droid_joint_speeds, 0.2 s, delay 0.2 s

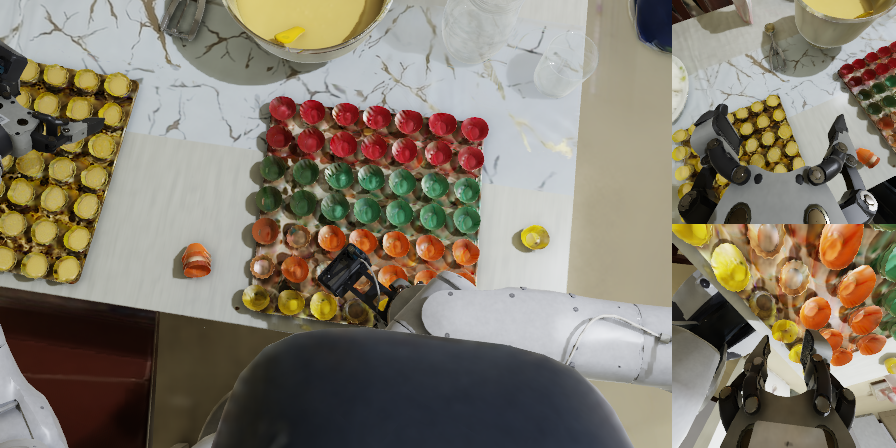R joints -14 -56 -13 -121 -24 36 69, 252 -43 54, 10 15 -98, 83 -55 0, 44. L joints 81 -65 -124 -99 42 -47 -66, 459 441 195, 76 -32 -56, -40 -92 -1, 121. Camera 184 29 980, 19 3 -98, 15 -99 0

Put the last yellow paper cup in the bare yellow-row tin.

[0.12, 0.56, 0.08, 0.13, 0.15, -0.73, -0.14, 0.59, 0.00, 0.00, 0.00, 0.00, 0.00, 0.00, 0.00, 0.00]
